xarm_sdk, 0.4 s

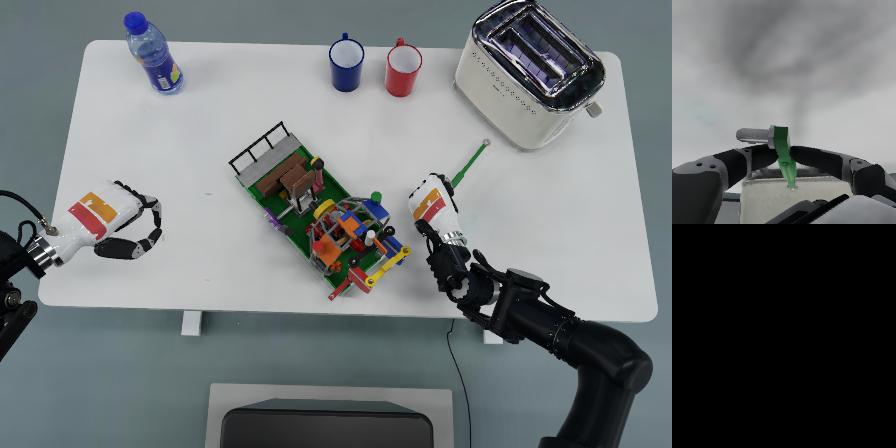R 534 -205 42, 50 -38 -78, 65 76 4, 7, tips -8 117 202, -9 149 204, -16 119 145, -37 123 145, -55 128 144. L 402 283 225, -3 -56 -83, 91 -36 21, 8, tips -17 130 182, -10 167 181, 1 134 131, 21 141 129, 39 150 128. Camera 182 -12 1023, 29 1 -96, 4 -100 0
right.set_servo_cartesian([534.3, -204.7, 42.1, 176.7, 39.0, 137.3])
right.set_gripper_position(59)
right.move_thumb(-7.9, 116.9, 202.0)
right.move_index(-8.6, 148.7, 203.6)
right.move_middle(-16.2, 119.0, 145.0)
right.move_ring(-36.5, 123.4, 144.8)
right.move_little(-55.0, 128.1, 144.2)
left.set_servo_cartesian([401.5, 283.0, 224.9, 165.8, 31.3, 61.0])
left.set_gripper_position(70)
left.move_thumb(-16.7, 130.3, 181.7)
left.move_index(-10.3, 167.0, 180.9)
left.move_middle(1.1, 134.2, 130.9)
left.move_ring(20.6, 141.0, 129.4)
left.move_little(38.6, 150.0, 128.4)

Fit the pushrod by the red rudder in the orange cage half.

right.set_servo_cartesian([528.6, -192.4, 95.4, 176.0, 35.4, 137.7])
right.set_gripper_position(0)
right.move_middle(-16.1, 119.1, 144.8)
left.set_servo_cartesian([398.9, 247.7, 235.3, 166.0, 38.1, 57.1])
left.set_gripper_position(286)
left.move_thumb(-16.6, 121.0, 184.3)
left.move_index(-11.0, 175.1, 184.6)
